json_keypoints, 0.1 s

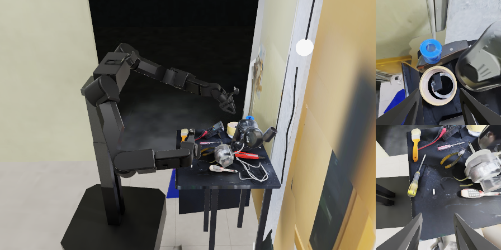R 424 -223 177, 5 71 -71, 100 -7 0, 43. L 628 209 172, 67 -2 -74, -1 -100 2, 54. Camera 551 -1548 1251, -9 82 -56, 99 11 0
{"right": {"points": [418.4, -308.1, 261.7, 392.9, -221.2, 176.9, 455.4, -225.4, 177.0]}, "left": {"points": [547.1, 211.5, 260.6, 627.1, 171.7, 172.4, 627.9, 245.5, 170.7]}}

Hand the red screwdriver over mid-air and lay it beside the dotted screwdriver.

{"right": {"points": [418.4, -308.2, 261.8, 392.4, -221.2, 177.1, 455.8, -225.4, 177.1]}, "left": {"points": [526.9, 194.0, 259.0, 603.2, 163.5, 167.3, 603.0, 219.0, 165.5]}}
